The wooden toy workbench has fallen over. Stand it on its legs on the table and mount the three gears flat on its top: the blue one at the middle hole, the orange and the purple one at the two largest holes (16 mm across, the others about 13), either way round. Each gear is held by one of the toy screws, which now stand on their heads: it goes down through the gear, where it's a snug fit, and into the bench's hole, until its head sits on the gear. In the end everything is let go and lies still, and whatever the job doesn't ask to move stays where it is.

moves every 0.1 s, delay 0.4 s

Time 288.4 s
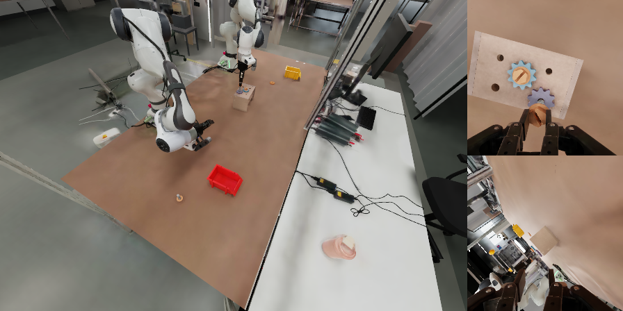C554 R475665430546536581432573506034e409561456 L522672550498600501490501401025e520571666

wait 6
L500501500
hold
L500502500
L500502500
L500502500
L500502500
L500502500
L500503499
L500503500
L500504500
L500505500
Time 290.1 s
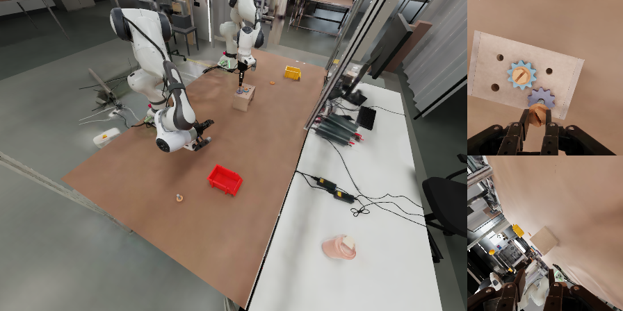C554 R475665430546536581432573506034e409561456 L522673551498600501490501401025e520571665

L500507500
L500507501
L500508501
L500509501
L500510502
L500511502
L500511502
L500512502
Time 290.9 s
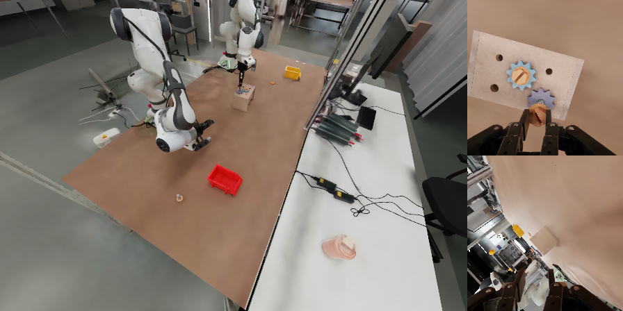C554 R475665430546536581432573506034e409561456 L522673551499600501490501401025e520571665

L500512502
L500512502
L500512502
L500512502
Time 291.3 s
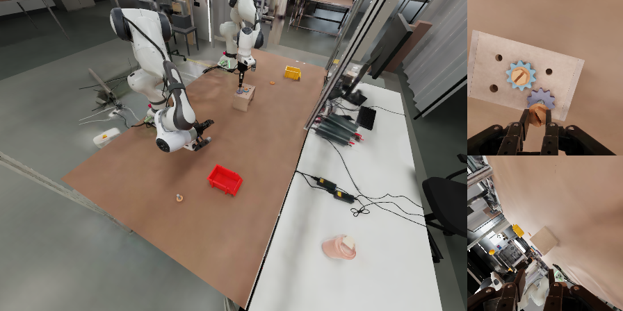C554 R475665430546536581432573506034e409561456 L522674551499600501490501401025e520571666

L500512502
L500511502
L500511502
L500511502
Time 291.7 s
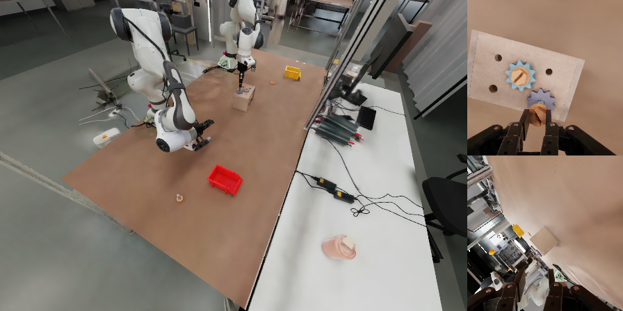C554 R475665430546536581432573506034e409561456 L522674551499600501490500401025e520571665

L500510502
L500510502
L500509502
L500509502
L500509502
L500508502
L500508502
L500508502
L500507502
L500509502
L500511502
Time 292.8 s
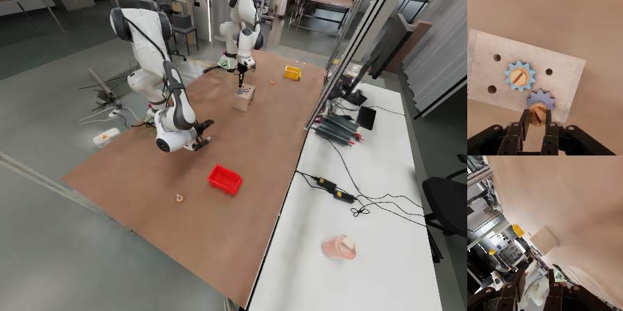C554 R475665430546536581432573506034e409561456 L522676551499600501490500401025e520572665

L500511502
L500512502
L500512503
L500513503
L500513503
L500514503
L500514503
L500515503
L500515503
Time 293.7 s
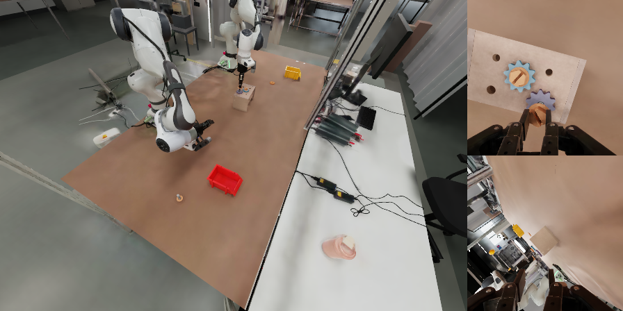C554 R475665430546536581432573506034e409561456 L522676551499600500490500401025e520572665

L500515503
L500515503
L500516503
L500516503
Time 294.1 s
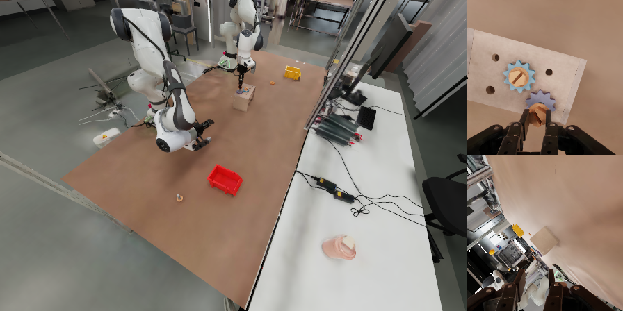C554 R475665430546536581432573506034e409561456 L522677551499600500490500401025e521572665

L500516503
L500517503
L500517503
L500517503
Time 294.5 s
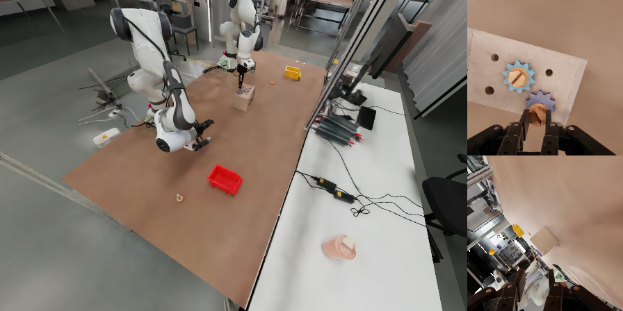C554 R475665430546536581432573506034e409561456 L522678551499600500490500401025e521572665

L500517503
L500517503
L500518503
L500518503
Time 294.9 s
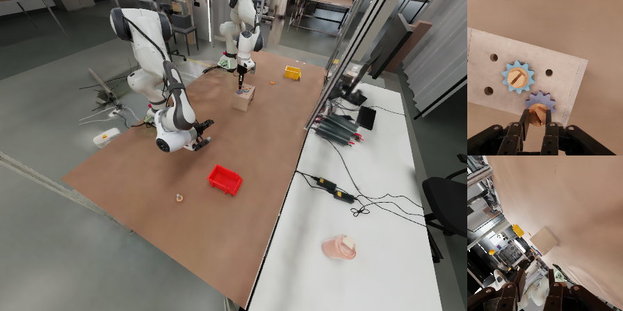C554 R475665430546536581432573506034e409561456 L522678551499600500490500401025e521572665

L500518503
L500518503
L500518503
L500518503
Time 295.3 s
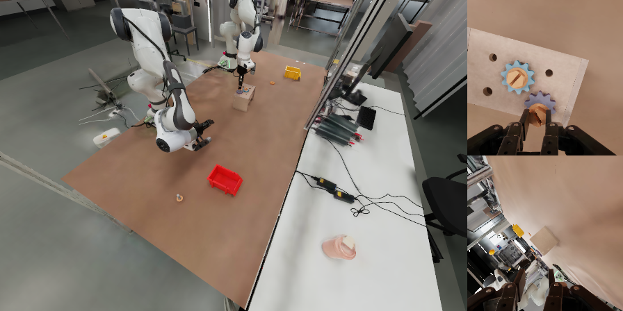C554 R475665430546536581432573506034e409561456 L522679551499600500490500401025e521572664

L500518503
L501518503
L500519503
L500519503
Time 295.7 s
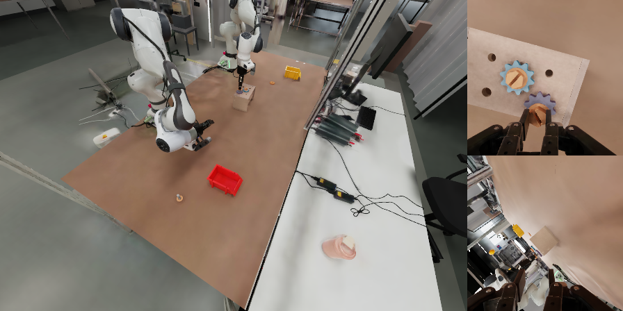C554 R475665430546536581432573506034e409561456 L522680551499600500490500401025e521573664

L501519503
L501519503
L501519503
L501519503
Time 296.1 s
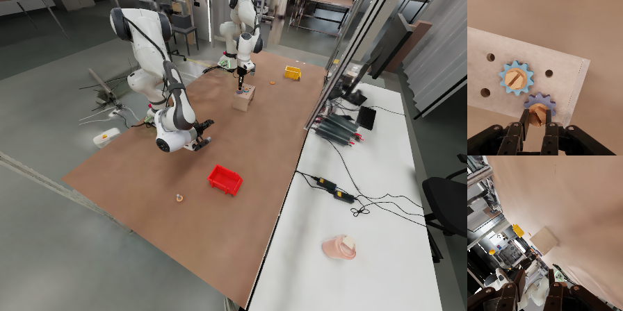C554 R475665430546536581432573506034e409561456 L522681551499600500490500401025e521573664

L501519503
L501519503
L501519503
L501519503
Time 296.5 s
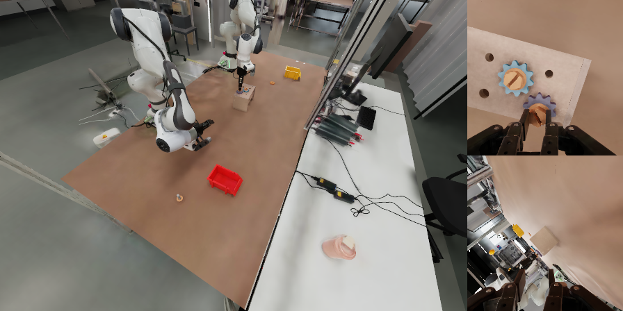C554 R475665430546536581432573506034e409561456 L521682551499600500490500401025e521573663

L501519503
L501519503
L501519503
L501519503
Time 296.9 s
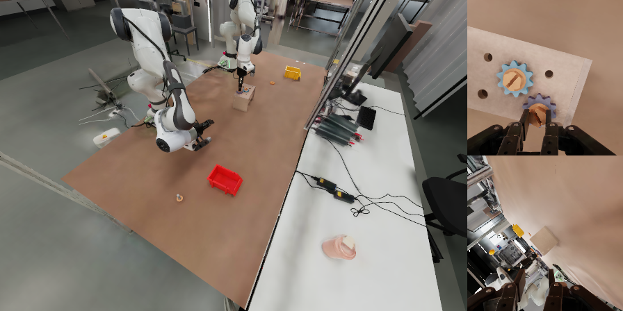C554 R475665430546536581432573506034e409561456 L521683551499600500490500401025e521574663

L501519503
L501520503
L501521503
L501522503
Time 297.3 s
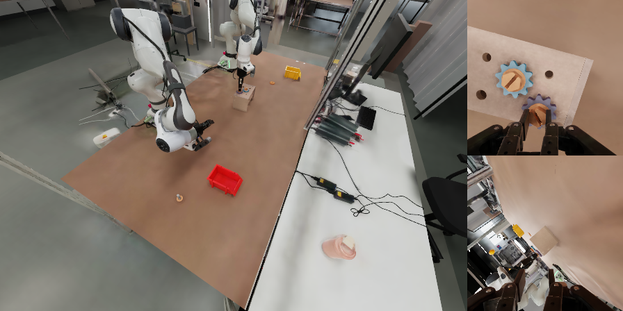C554 R475665430546536581432573506034e409561456 L521684551499600500490500401025e521574663

L501524503
L501525503
L500500500
hold
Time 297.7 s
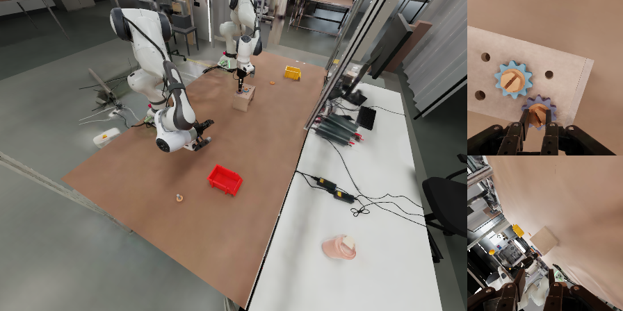C554 R475665430546536581432573506034e409561456 L521684551499600501490500401025e521574663

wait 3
R498503493497500502500 L500501500500500500515
R495505486495500503500 L500502500500500500515
R491507476492500505500 L500499500500500500515
R488509470491500506500 L500494500499500500508
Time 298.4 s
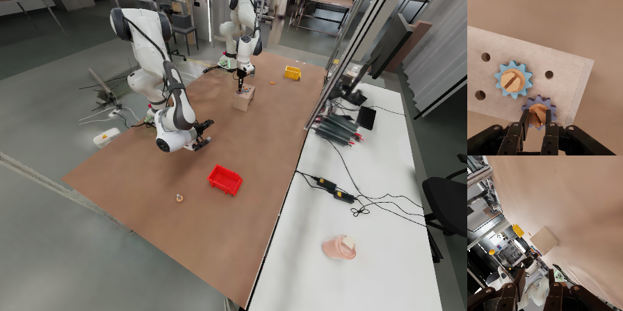C554 R475665430546536581432573506034e409561456 L521684551499600501490501401025e521574662

R489510471491500506500 L500491500
R489510472492500506500 L500488502
R488512470491500506500 L502487504
R487512467490500506500 L503483505500501500500
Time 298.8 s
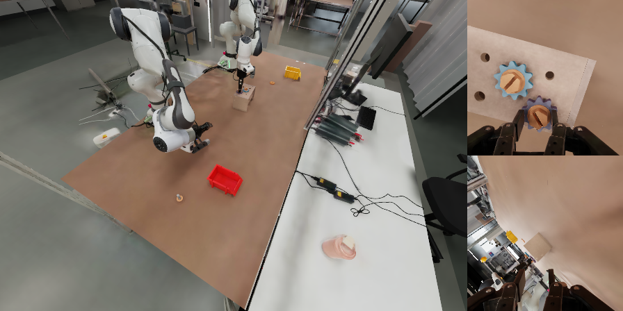C554 R472668421544548576428569498034e408561456 L522684550499600501490501401040e521574663

R492507480494500504500 L501489504
R493508480494500505500 L506493510500502500529
R490510473492500506500 L513495516500504500529
R487512465490500507500 L518491520500505500526
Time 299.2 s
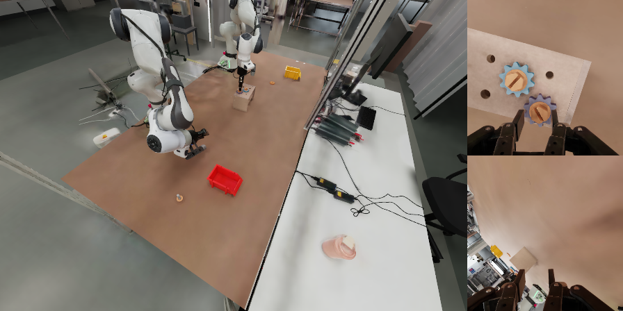C554 R467672409540561569422562490034e409562454 L523679551499600500489500401040e521572665

R492507480494500504500 L509494512499503501516
R493508481494500504500 L510499515499503501508
R490510475492500505500 L518501522500505500500
R487511467490500507500 L526498529500506500500
